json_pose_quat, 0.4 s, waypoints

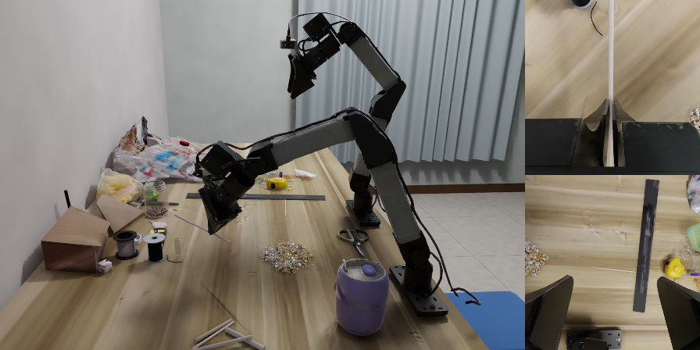R 249 -271 425, 78 -5 -62, 0 -100 7, 87. L 494 109 127, 52 -48 -71, -72 -70 -6, 4. Camera 424 1114 597, -6 -95 -31, -100 6 0
{"right": {"position": [0.249, -0.271, 0.425], "rotation": [0.033, 0.900, 0.016, 0.435], "gripper": 0.087}, "left": {"position": [0.494, 0.109, 0.127], "rotation": [0.125, 0.847, -0.369, 0.362], "gripper": 0.004}}

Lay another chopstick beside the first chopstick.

{"right": {"rotation": [0.030, 0.899, 0.014, 0.436]}, "left": {"position": [0.447, -0.074, 0.086], "rotation": [0.214, 0.756, -0.545, 0.293], "gripper": 0.000}}
